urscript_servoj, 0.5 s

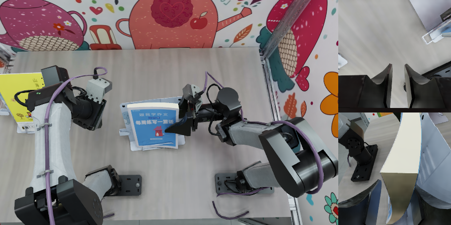R joints 24 88 20 64 -71 13, 186 33 145, -9 100 -2, 95 8 -29, 44. L joints 19 71 57 -67 18 46, 198 270 132, 24 -24 -94, -49 -86 9, 20. Camera -23 28 810, 35 0 -94, -2 -100 -1
servoj([0.4254, 1.5362, 0.3485, 1.1117, -1.2337, 0.2235]) # right
rq_move(127) # right
servoj([0.3314, 1.2320, 0.9920, -1.1697, 0.3080, 0.8103]) # left
rq_move(197) # left

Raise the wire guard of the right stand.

servoj([0.4225, 1.5116, 0.3582, 1.1220, -1.2556, 0.2292]) # right
rq_move(125) # right
